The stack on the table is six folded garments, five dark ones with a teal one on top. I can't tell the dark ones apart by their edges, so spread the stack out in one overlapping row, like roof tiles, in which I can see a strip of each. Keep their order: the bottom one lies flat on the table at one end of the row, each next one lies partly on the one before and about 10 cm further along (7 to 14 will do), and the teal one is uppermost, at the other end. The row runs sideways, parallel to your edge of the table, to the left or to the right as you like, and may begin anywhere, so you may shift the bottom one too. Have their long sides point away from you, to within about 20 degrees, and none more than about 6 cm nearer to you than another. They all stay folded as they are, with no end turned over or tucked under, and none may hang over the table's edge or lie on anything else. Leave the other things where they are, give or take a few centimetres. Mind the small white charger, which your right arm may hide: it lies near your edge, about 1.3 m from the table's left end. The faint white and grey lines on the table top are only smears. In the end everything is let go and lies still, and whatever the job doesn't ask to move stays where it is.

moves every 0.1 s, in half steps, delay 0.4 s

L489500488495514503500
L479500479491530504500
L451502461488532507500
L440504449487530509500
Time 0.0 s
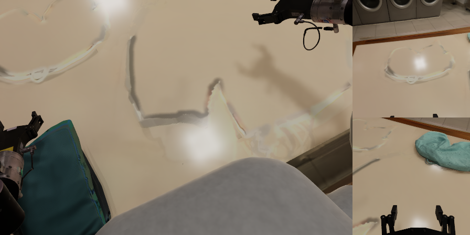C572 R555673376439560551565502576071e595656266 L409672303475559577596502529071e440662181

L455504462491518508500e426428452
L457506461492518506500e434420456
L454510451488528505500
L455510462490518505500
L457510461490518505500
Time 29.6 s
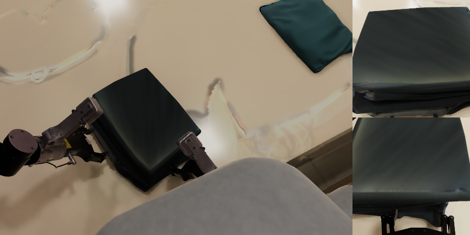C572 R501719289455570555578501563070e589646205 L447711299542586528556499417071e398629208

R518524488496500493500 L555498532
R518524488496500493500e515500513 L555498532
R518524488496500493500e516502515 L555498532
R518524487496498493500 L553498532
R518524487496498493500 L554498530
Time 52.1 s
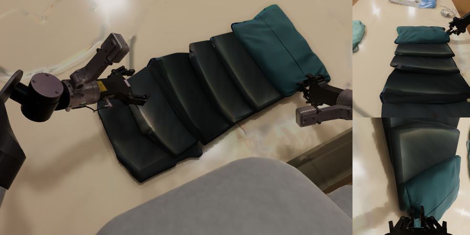C572 R586711337458570558485431571009e631615238 L477685329563567539552500415071e406629230

R497498503
hold
hold
R499500502500500500519
R500500500500500500519
R500500500501500498516
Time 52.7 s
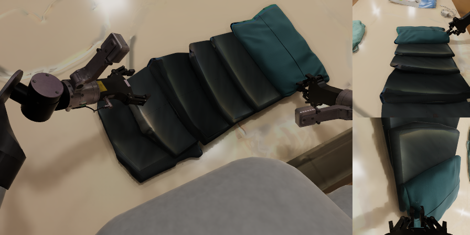C572 R586711337458569558485431571009e630616238 L477685329563567539552500415071e406629230

hold
hold
hold
hold
R506482493500500500521
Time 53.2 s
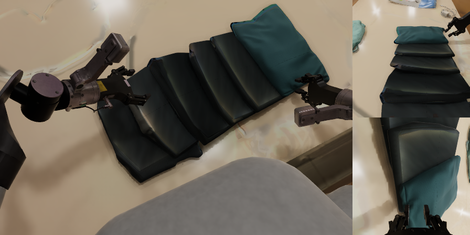C572 R585710337458569559485431571027e630616238 L477685329563567539552500415071e406629230

R508464486500500500521
R524444480500500500535
R538432476500500500524
R562426487500500500515e485486435
R573426498e481504443
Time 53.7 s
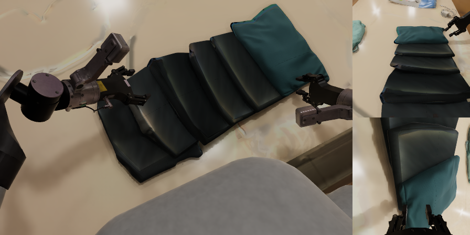C572 R586708336458569559484431571040e630614236 L477685329563567539552500415071e406629230

R551452510
R521482508
hold
hold
hold
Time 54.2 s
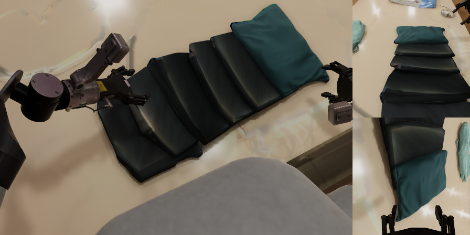C572 R597692333457569558484431571069e629610225 L477685329563567539552500415071e406629230

hold
hold
hold
hold
hold
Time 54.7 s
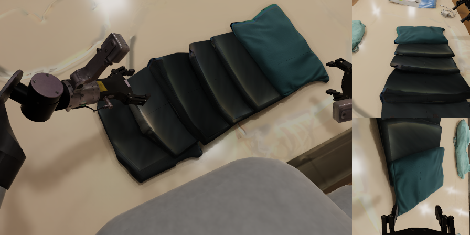C572 R598691333457569558484431571069e629610224 L477685329563567539552500415071e406629230

hold
hold
hold
hold
hold
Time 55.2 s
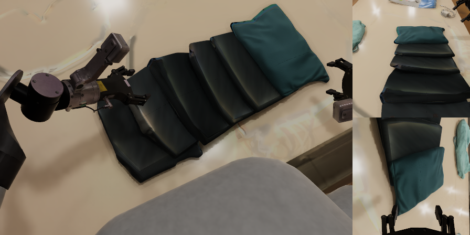C572 R598691333457569558484431571069e628610224 L477685329563567539552500415071e406629230

hold
hold
hold
hold
hold
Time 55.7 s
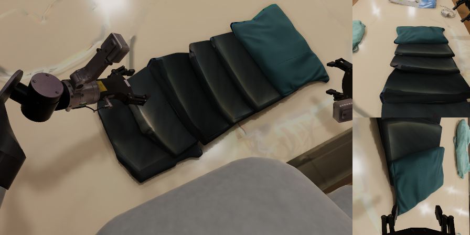C572 R598691333457569558484431571069e628610224 L477685329563567539552500415071e406629230

done
